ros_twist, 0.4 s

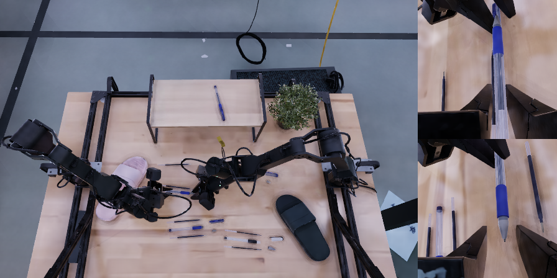R -62 63 40, -26 74 -62, 87 -10 -48, 23. L -53 151 46, 29 -71 -64, -87 9 -49, 9. Camera -300 20 1051, 41 -1 -91, 0 -100 1

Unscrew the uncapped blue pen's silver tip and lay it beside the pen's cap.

right_twist: {linear: {x: 0.002, y: 0.003, z: -0.003}, angular: {x: 0.02, y: 0.01, z: -0.01}}
right_gripper: {position: 0.000}
left_twist: {linear: {x: 0.000, y: 0.000, z: -0.001}, angular: {x: 0.00, y: 0.01, z: 0.01}}
left_gripper: {position: 0.000}
